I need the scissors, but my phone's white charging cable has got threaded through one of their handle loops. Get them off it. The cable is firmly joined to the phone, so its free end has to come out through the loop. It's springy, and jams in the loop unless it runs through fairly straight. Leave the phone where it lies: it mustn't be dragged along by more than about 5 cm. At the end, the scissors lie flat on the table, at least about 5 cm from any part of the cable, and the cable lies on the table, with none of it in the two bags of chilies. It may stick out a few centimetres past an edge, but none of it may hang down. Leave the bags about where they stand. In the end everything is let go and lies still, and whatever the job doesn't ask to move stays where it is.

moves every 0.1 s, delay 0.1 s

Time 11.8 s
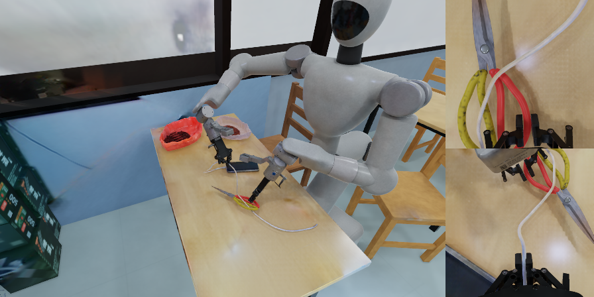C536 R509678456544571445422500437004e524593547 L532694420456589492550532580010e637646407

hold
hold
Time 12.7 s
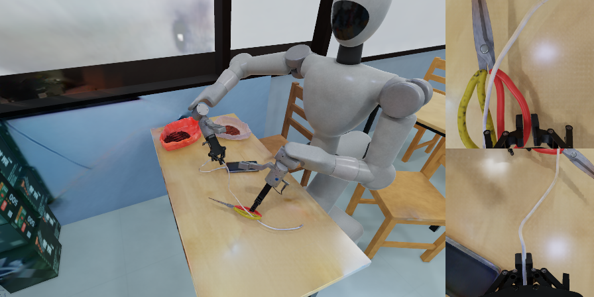C536 R500678461541571443419500442004e524593547 L531693404452584474534545583010e640648414

R485502507500503500497 L501501479497493502491
R480502509500504500497 L500500470494491504491
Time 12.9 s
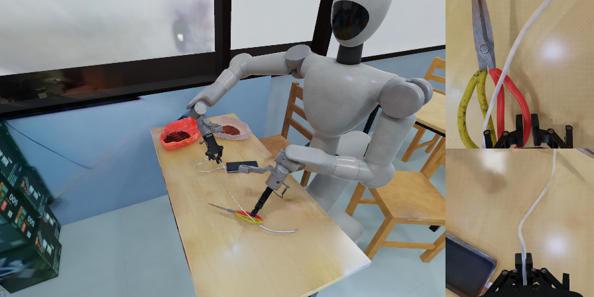C536 R497678463540571442418500443004e524593547 L531694400452582470528548583010e641648416

R483502508500503500497 L501501478496494503491e502501516
R484503508500503500497 L502502479497494502491e500501516
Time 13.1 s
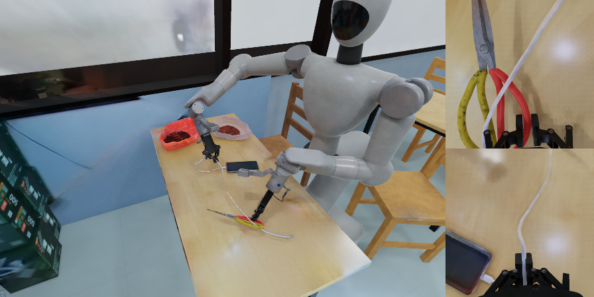C536 R493679465538571441416500446004e524593546 L531693393451579463522552582010e641648419

R479504509500504500497 L501501470495491503491
R485503507500503500497e498501496 L501501478496493502491e499500502
